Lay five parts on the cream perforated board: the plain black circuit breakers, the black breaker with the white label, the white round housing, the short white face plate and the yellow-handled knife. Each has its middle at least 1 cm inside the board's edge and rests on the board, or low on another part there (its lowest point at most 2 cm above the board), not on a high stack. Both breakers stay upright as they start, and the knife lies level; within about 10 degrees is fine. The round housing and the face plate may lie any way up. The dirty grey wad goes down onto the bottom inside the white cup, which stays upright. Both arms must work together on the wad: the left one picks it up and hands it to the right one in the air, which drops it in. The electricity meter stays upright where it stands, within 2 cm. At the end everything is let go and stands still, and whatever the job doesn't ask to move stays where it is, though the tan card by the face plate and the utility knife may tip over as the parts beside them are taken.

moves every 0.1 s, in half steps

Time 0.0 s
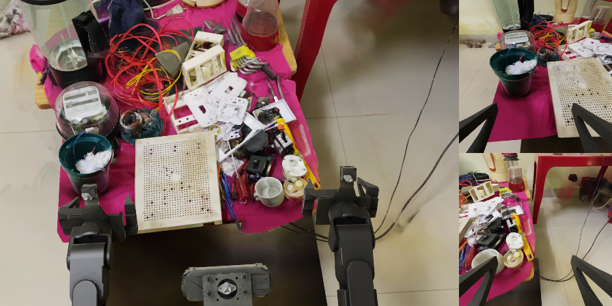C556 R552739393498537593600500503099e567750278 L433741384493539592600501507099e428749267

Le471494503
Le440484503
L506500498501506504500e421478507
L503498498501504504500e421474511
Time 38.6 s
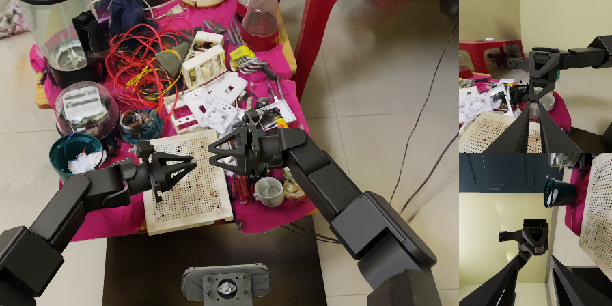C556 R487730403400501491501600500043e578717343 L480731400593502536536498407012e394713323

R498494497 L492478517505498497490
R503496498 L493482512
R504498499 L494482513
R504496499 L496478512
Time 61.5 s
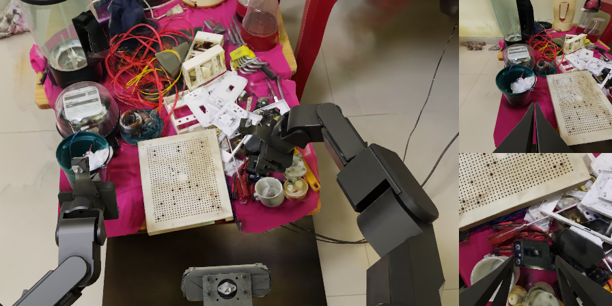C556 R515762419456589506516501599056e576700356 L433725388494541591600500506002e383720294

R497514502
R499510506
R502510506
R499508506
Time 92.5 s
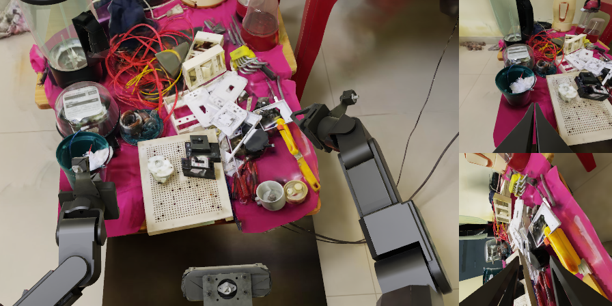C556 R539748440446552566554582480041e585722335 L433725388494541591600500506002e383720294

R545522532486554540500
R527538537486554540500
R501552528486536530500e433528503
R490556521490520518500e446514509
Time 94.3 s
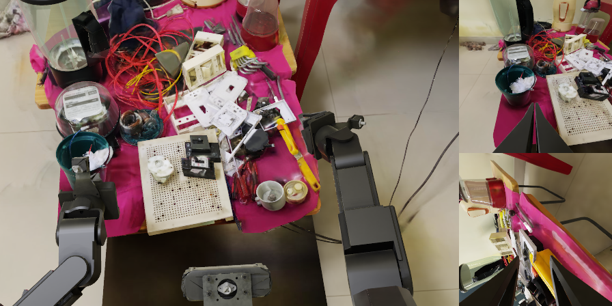C556 R542761449458547578523588459039e572727336 L433725388494541591600500506002e383720294

R484504523503498501490
R483508518498498501494
R490520511
R494526506
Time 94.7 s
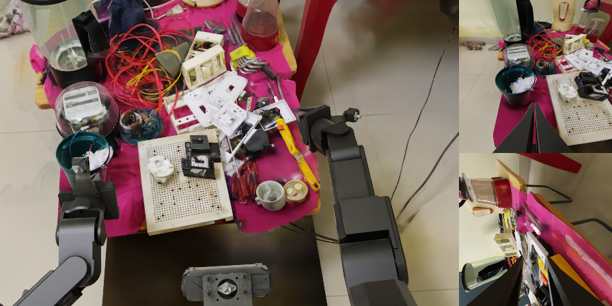C556 R540760453457544579521590461031e570724340 L433725388494541591600500506002e383720294

R492528505
R490520507
R494516502
R494516502
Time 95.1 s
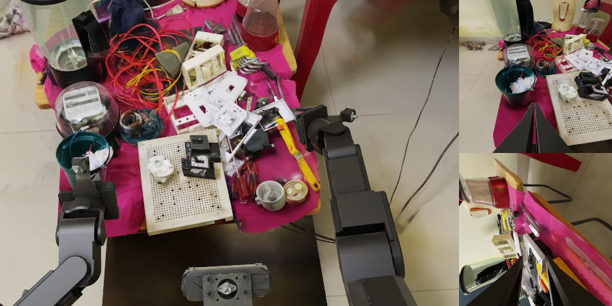C556 R538761455457544579520590460031e568722342 L433725388494541591600500506002e383720294

R493518504
R492518505
R494516502
R498514497
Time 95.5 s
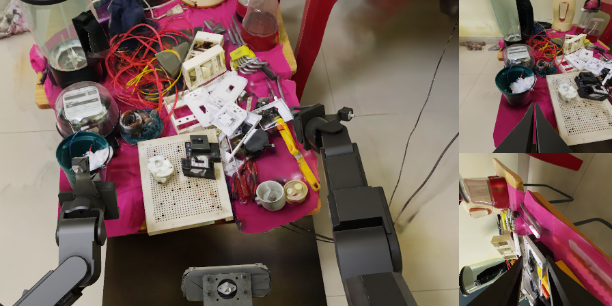C556 R537762456457544579520590460031e567721344 L433725388494541591600500506002e383720294

R501514494
R501512494
R499512496
R499512496
R501512494
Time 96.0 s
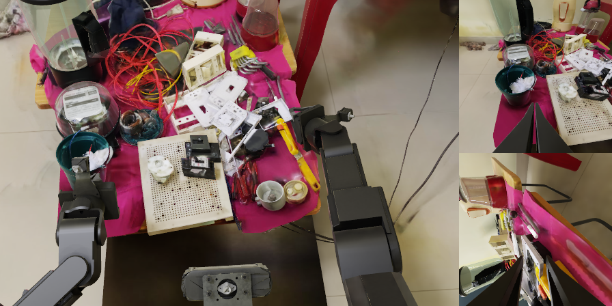C556 R537763456457545578521589460031e567721344 L433725388494541591600500506002e383720294

R501508497
R501504497
R501504497
hold
hold
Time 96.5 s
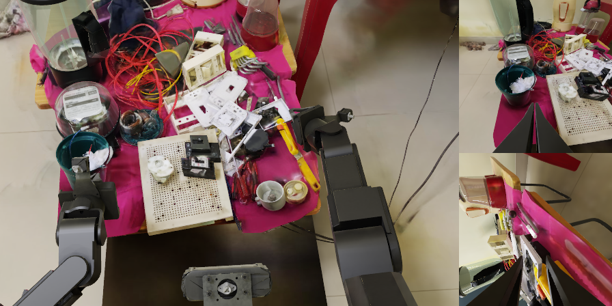C556 R537763456457546578521589460031e567721344 L433725388494541591600500506002e383720294

R501498502500500500469
R501498502500500500469
R502500499500500500484
R502502499500500500494
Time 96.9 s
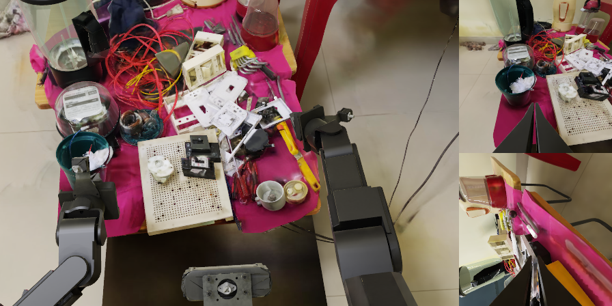C556 R537763456457546578521589460007e567721344 L433725388494541591600500506002e383720294

R500500500500500500494
R501498502500500500494
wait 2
R510500501
R516498502
R527494504
R540490507
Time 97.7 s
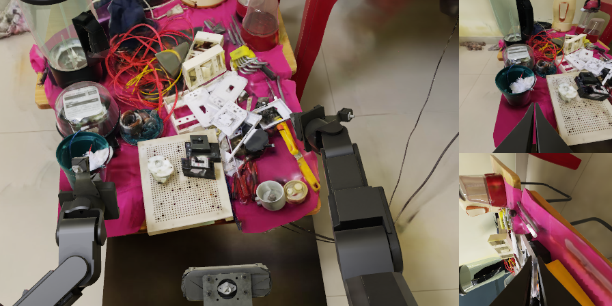C556 R538763455456546577522589460007e568721344 L433725388494541591600500506002e383720294

R548472507503500501494
R543454503507496503494
R528438499512494504494
R514426496516492506494
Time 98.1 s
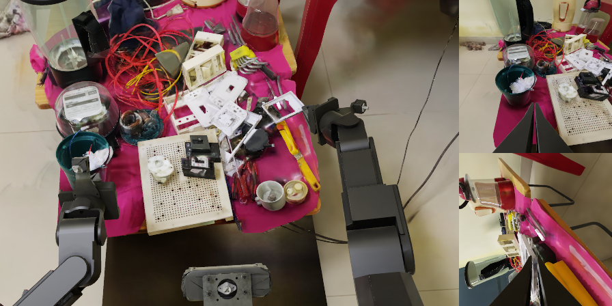C556 R544755456453543577523590464007e573720343 L433725388494541591600500506002e383720294

R505448489512494507494
R506464491509496506494
R509476496505498504494
R513484501
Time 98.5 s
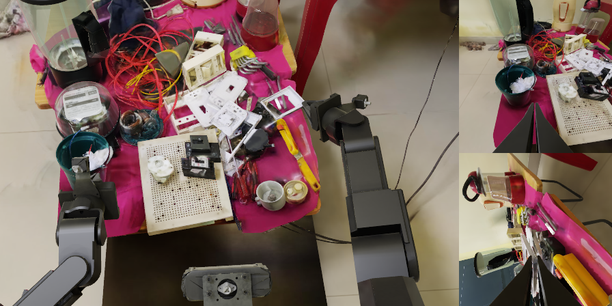C556 R543750454449539577522592468007e575721341 L433725388494541591600500506002e383720294

R510490501
R508492502
R508490502
R508492502
R507492500
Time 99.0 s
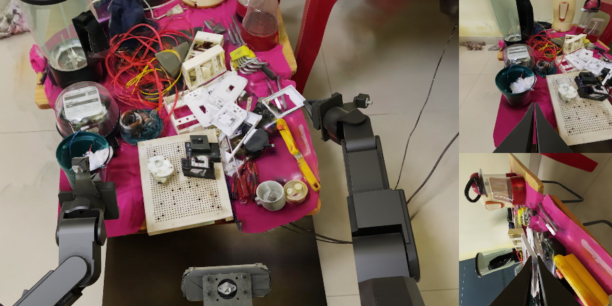C556 R544749454449538577522592468007e575721341 L433725388494541591600500506002e383720294

R504496499
hold
hold
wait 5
R491500475
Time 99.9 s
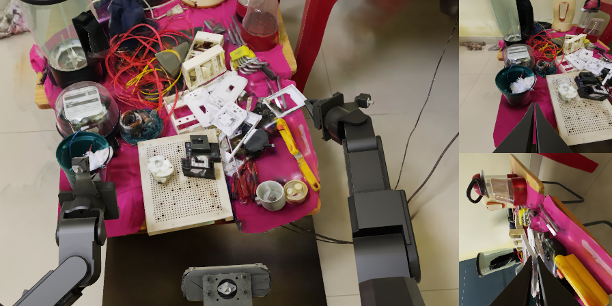C556 R544749454449538577521592468007e575723339 L433725388494541591600500506002e383720294

R480500451503500501494
R463498414
R452494395504500499494
R443478387510500501494
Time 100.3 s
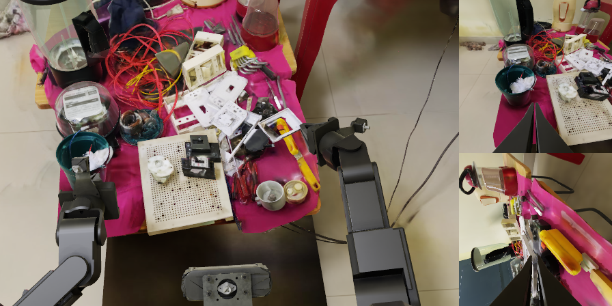C556 R540752436451540578522592466007e576734324 L433725388494541591600500506002e383720294

R438470390513498501494
R431470392511498502494
R435478390508498502494e458548403
R428486394507498500494e451542408
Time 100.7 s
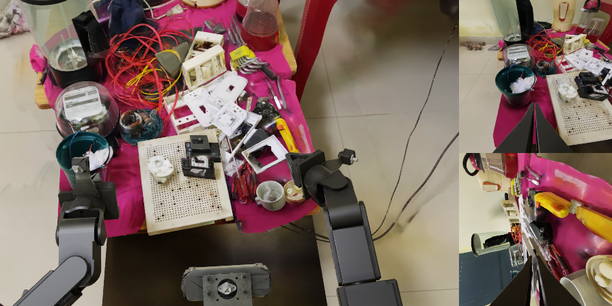C556 R529751415452537579522593469007e571745305 L433725388494541591600500506002e383720294

R423490400507500503494
R416496419507500500494
R405504431506498501494
R393518446504496502494
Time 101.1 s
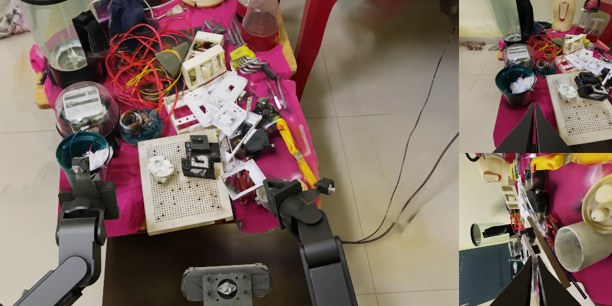C556 R515752400454535582521594472007e563750291 L433725388494541591600500506002e383720294

R392526456
R421550475
R448568491
R479572497493500497494
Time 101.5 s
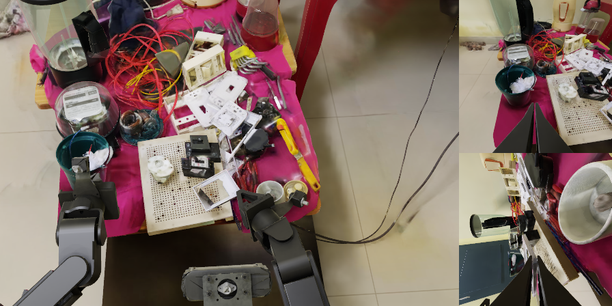C556 R503758396452531582520595476007e556751287 L433725388494541591600500506002e383720294

R488560493492500498494
R491536494e515498505
R492526498e517498511
R491518497499494496494
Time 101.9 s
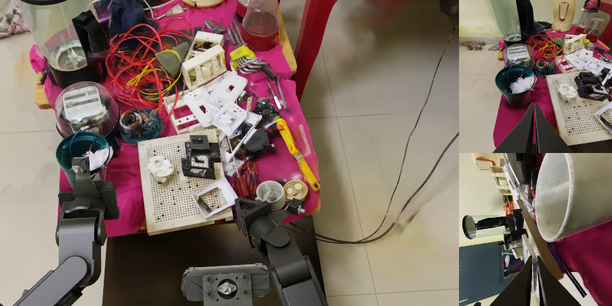C556 R503763395452532582519595474007e557751286 L433725388494541591600500506002e383720294

R496514501
R491508501
R491508501
R493510500
R493510500
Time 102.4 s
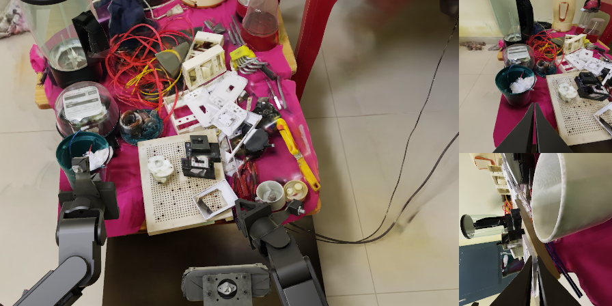C556 R502764395452533581520594473007e558751286 L433725388494541591600500506002e383720294

R496508501
hold
hold
hold
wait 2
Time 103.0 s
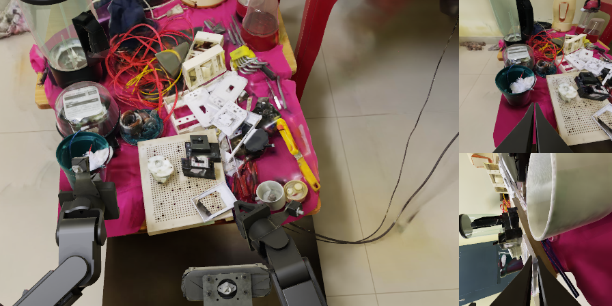C556 R502766394452534581520594473006e558751286 L433725388494541591600500506002e383720294

R501498502500500500533
R501498502500500500533
R501498502500500500526
R501498502500500500507
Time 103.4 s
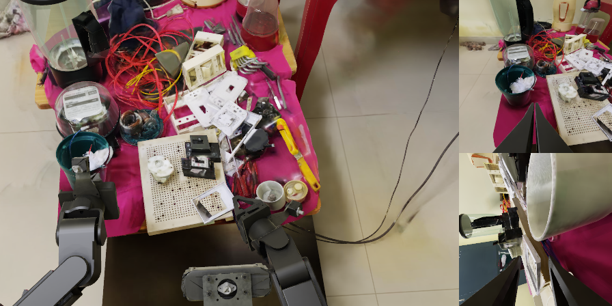C556 R502766394452534581520594473038e558751286 L433725388494541591600500506002e383720294

hold
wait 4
R507494488
R515488478
R522452471501488483500
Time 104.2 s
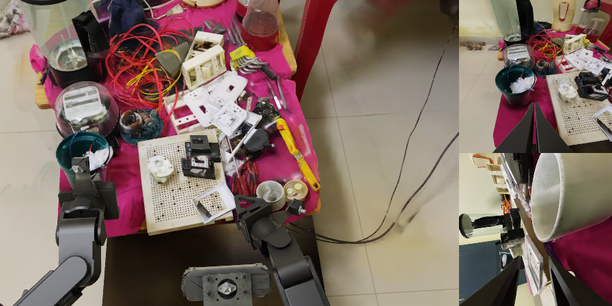C556 R504764393451537579524593471038e561750288 L433725388494541591600500506002e383720294

R526424466499476465500
R538400492505464453500
R541392523509456448500
R561422553509456444500
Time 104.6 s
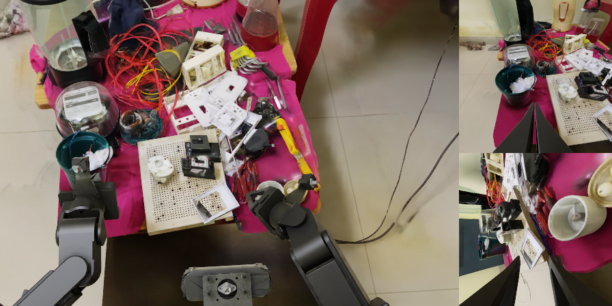C556 R512752392449557564560577479038e580741303 L433725388494541591600500506002e383720294

R577464559505456442500
R589502559497458440500
R599520567493462435500
R602518572494464437500
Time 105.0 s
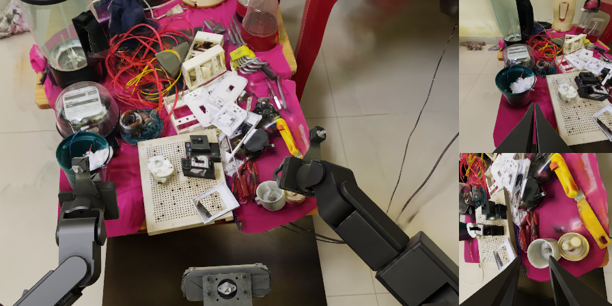C556 R528749404458577548589545505038e599719326 L433725388494541591600500506002e383720294

R598516569494462439500
R591534562493464438500
R582548556493466438500e495438554
R545564535493478457500e478480536
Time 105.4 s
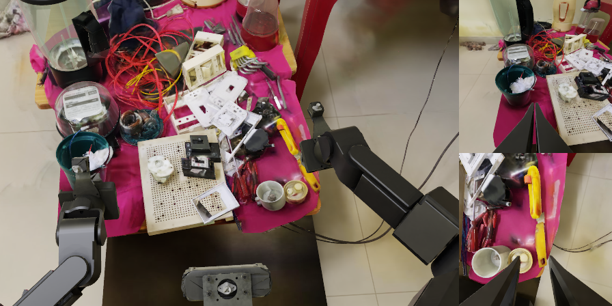C556 R545753416482591538595506530038e603702338 L433725388494541591600500506002e383720294

R514572517495490477500
R488560503495492492500
R484546498494498499500
R494526499
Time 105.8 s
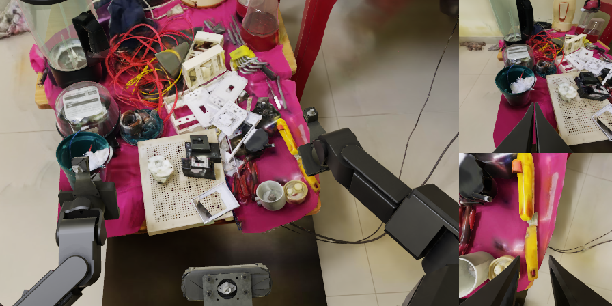C556 R546761418487592536594500533038e600702341 L433725388494541591600500506002e383720294

R494516494
R488510493
R488510493
R487510494
R487510494
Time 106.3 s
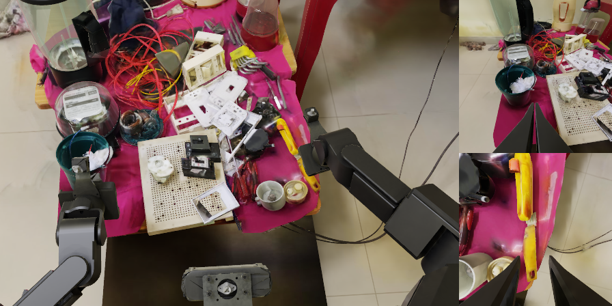C556 R546761418487592536594500533038e600703341 L433725388494541591600500506002e383720294

R489508495
R497508495
R501508494
R502506496
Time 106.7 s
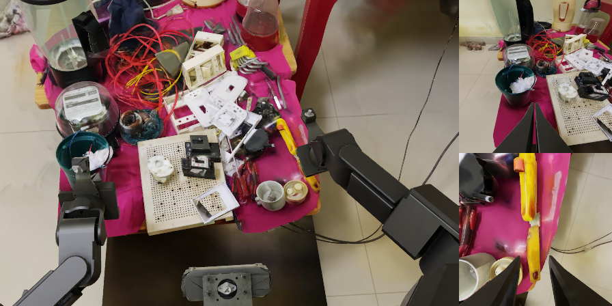C556 R545762418487593536594500534038e599703341 L433725388494541591600500506002e383720294

R501504497
hold
hold
R499516506
R498526508500498500500
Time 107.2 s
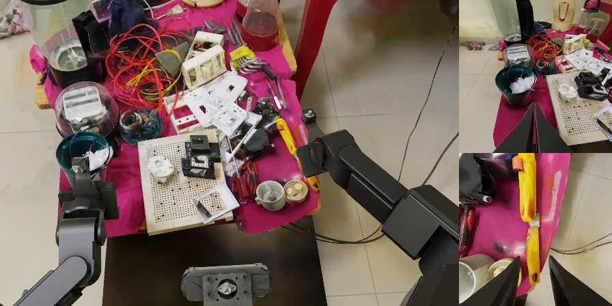C556 R545763419487592536594500534038e599703341 L433725388494541591600500506002e383720294

R499526506
R499524503
R498520504
R497520502
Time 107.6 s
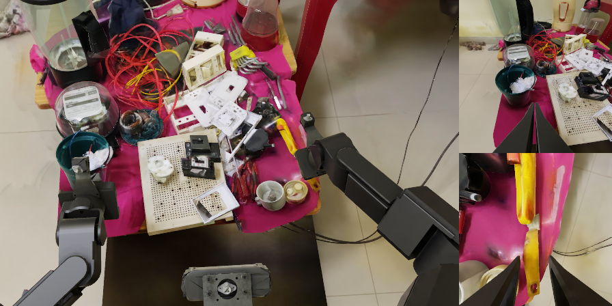C556 R545767419487593536594500534038e597705342 L433725388494541591600500506002e383720294

R497518499
R498510501
R499510503
R498514504
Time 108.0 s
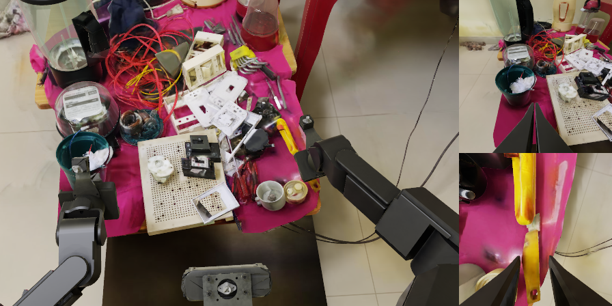C556 R545770420487593536594500534038e596705342 L433725388494541591600500506002e383720294

R497516502
R497510499
R500504500
hold
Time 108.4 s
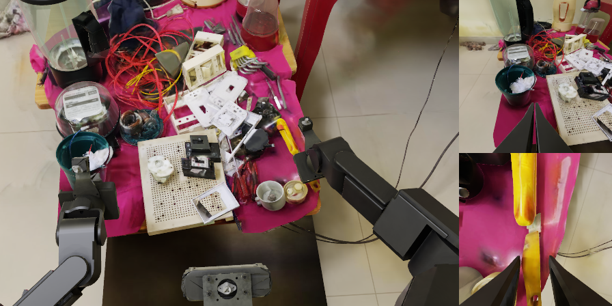C556 R545771420487593535594500534038e595706342 L433725388494541591600500506002e383720294

hold
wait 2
R496498501502500499469
R494500499500500500469
R492500498500498500482
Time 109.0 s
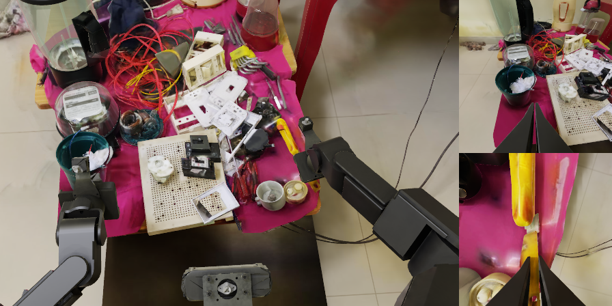C556 R545771420488593536594500534011e595706342 L433725388494541591600500506002e383720294

R492498498
R496496491
R497494485
R500478478
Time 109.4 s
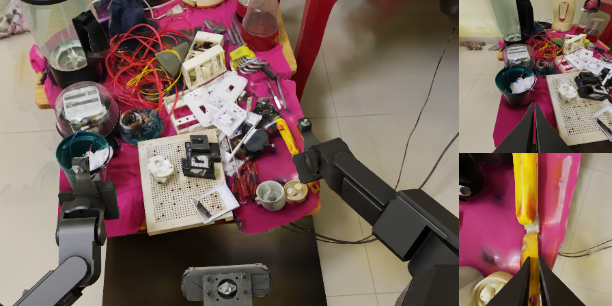C556 R544771419488593535594500534011e595706342 L433725388494541591600500506002e383720294

R503460476
R507438488
R502424499
R493430504505498504500
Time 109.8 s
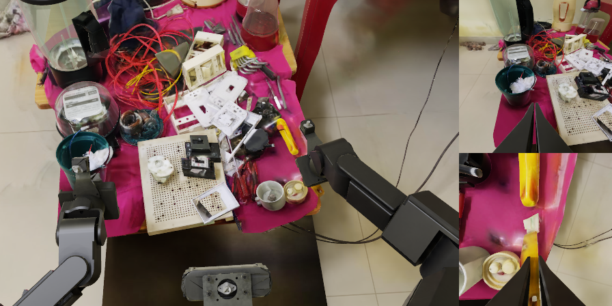C556 R546766414489594532594499534011e599704340 L433725388494541591600500506002e383720294

R492432513508498504500
R496450512505500504500
R499468510
R501476509
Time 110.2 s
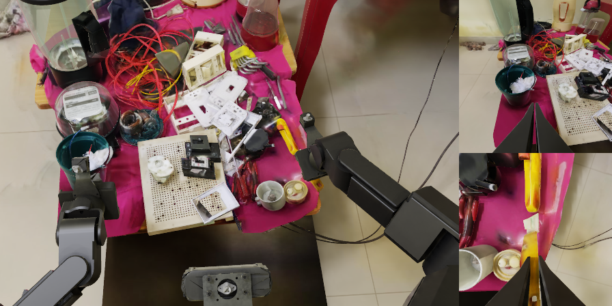C556 R545761414488594533594499535011e600703340 L433725388494541591600500506002e383720294

R501478509
R501476509
R501476509
R501480509
R501488504
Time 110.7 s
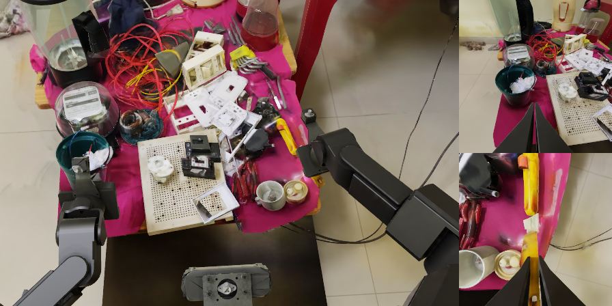C556 R545759415488593534594500534011e601702341 L433725388494541591600500506002e383720294

hold
hold
hold
hold
R480474494502494499500
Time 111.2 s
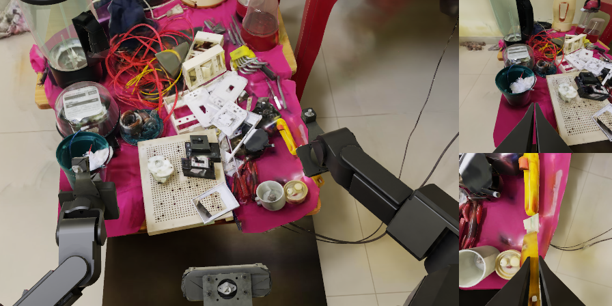C556 R545758415488593534594500535011e601701341 L433725388494541591600500506002e383720294

R459446489502488499500
R410420483504476499500
R378416477506470498500
R341452466506466498500
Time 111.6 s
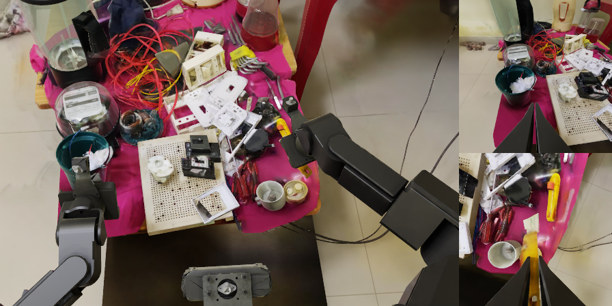C556 R531744413485593534589498545011e597698346 L433725388494541591600500506002e383720294

R322486454504466499500
R325508448502468499500
R335506453503470498500
R341500458503470498500
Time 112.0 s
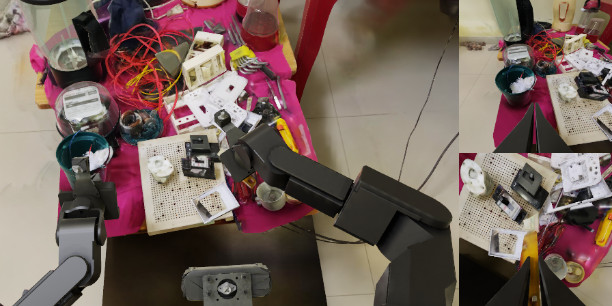C556 R498743403478592532578497563011e578701354 L433725388494541591600500506002e383720294

R341500461502472496500
R345508465501474494500e375486536
R347512464501474494500e371482530
R391548476503482493500
